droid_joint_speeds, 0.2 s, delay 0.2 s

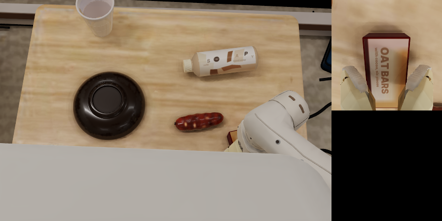R joints -47 54 73 94 -54 70 23, 417 -236 31, 1 0 -100, -26 96 0, 100. Camera 146 -39 1074, 34 1 -94, 3 -100 0

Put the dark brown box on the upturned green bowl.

[-0.01, 0.00, 0.01, 0.02, -0.02, -0.02, 0.04, 0.80]
